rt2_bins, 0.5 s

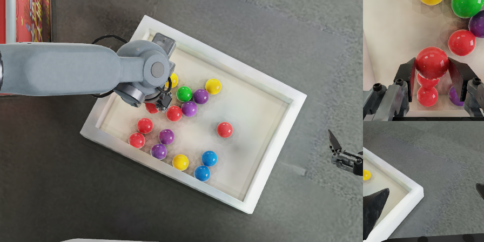R 310 -340 240, 79 21 -58, 27 -96 1, 101. L 367 67 89, 0 -1 -100, -41 -91 1, 38. Camera 122 -8 1188, 19 1 -98, 4 -100 0

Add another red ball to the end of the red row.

0 128 128 128 128 128 128 0 126 129 107 128 128 128 173
